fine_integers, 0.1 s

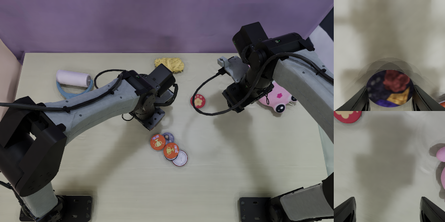R 296 -209 122, -1 0 -100, 56 -83 -1, 64. L 269 59 23, 1 -2 -100, -65 -76 1, 43. Camera 63 -12 744, 30 1 -95, 1 -100 -1
29557,-20890,12219,-30000,-9108,124,6432,26874,5850,2268,29349,-10776,211,4312

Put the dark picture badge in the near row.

29570,-20882,12227,-29999,-9109,116,6504,26818,6241,1544,29466,-10694,-4,3790
